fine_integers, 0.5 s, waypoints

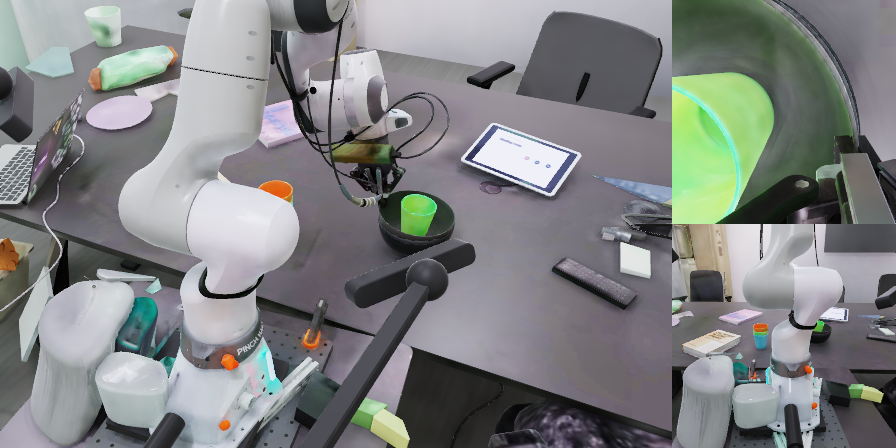R 543 -110 95, -6 -22 -97, 10 97 -23, 4. Camera -571 -378 899, 75 26 -61, 33 -95 0
54254,-10981,9474,-1598,-30708,3494,404

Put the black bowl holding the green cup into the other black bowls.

54642,-10654,11429,-1683,-30787,3637,2831
